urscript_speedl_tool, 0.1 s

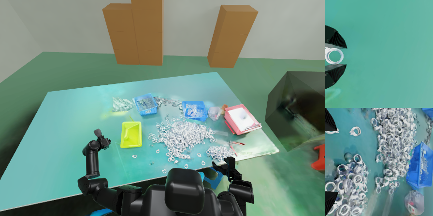R 440 1089 397, -17 61 78, 98 0 21, 94. L -516 1151 557, -25 91 33, 80 1 60, 28. Camera 1196, 0 75 66, 100 0 0

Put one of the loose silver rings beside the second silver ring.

speedl(in_tool([0.000, 0.000, 0.000, 0.00, 0.00, 0.00]), a=5) # right
rq_move(0) # right
speedl(in_tool([-0.008, -0.002, 0.009, 0.00, 0.00, 0.00]), a=5) # left
rq_move(255) # left
